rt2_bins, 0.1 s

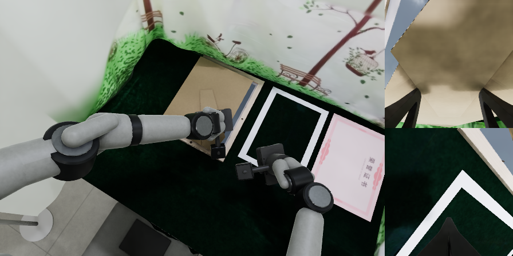R 510 -240 63, 18 31 -93, 70 63 34, 0. L 559 -47 44, 32 24 -91, -60 80 0, 63. Camera 237 -164 871, 31 18 -94, 50 -86 0

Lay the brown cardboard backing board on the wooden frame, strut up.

0 128 128 128 128 128 128 255 129 128 126 128 128 128 190
